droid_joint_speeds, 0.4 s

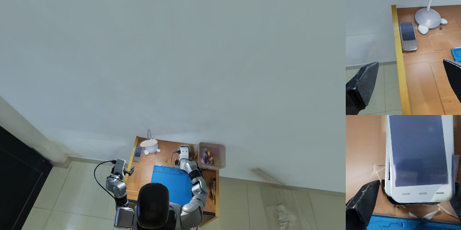R joints -47 -24 27 32 70 50 -34, 371 -141 14, 48 0 -88, -4 -100 -2, 81. L joints -16 11 20 -34 44 71 -73, 303 207 115, 76 -23 -61, -27 -96 3, 82. Camera -104 -45 1241, 57 -2 -82, -1 -100 2

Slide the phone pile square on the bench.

[-0.22, 0.05, 0.06, 0.35, -0.13, -0.10, 0.24, 0.00, 0.00, 0.00, 0.00, 0.00, 0.00, 0.00, 0.00, 0.00]
